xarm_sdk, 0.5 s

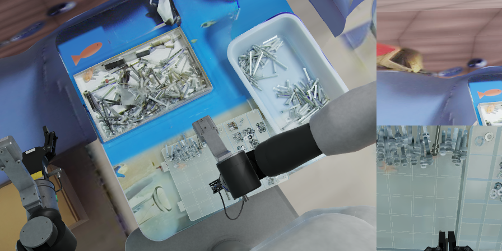R 186 -84 39, 0 1 -100, -13 -99 -1, 3. L 479 230 195, 82 -12 -56, -15 -99 0, 70. Camera 164 38 1228, 15 -10 -98, -54 -84 0
right.set_servo_cartesian([186.3, -84.4, 39.0, -179.6, 0.0, -7.3])
right.set_gripper_position(35)
left.set_servo_cartesian([478.6, 229.8, 194.5, -179.6, -55.7, -8.9])
left.set_gripper_position(850)

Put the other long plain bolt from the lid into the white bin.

right.set_servo_cartesian([220.3, -183.4, 82.8, -179.8, -0.1, -7.3])
right.set_gripper_position(0)
